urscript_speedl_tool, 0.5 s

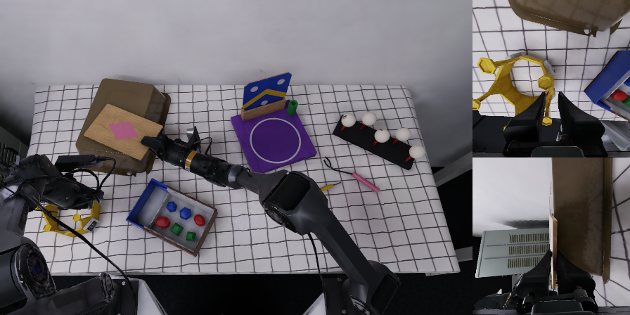R -234 751 385, -91 9 41, 7 100 -5, 6. L -377 759 211, 0 100 1, 100 0 5, 21. Camera 850, 1 91 41, 100 -1 0

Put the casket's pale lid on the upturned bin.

speedl(in_tool([0.000, 0.018, 0.001, 0.00, 0.01, 0.01]), a=5) # right
rq_move(219) # right
speedl(in_tool([0.000, 0.000, 0.000, 0.00, 0.00, 0.00]), a=5) # left
rq_move(201) # left
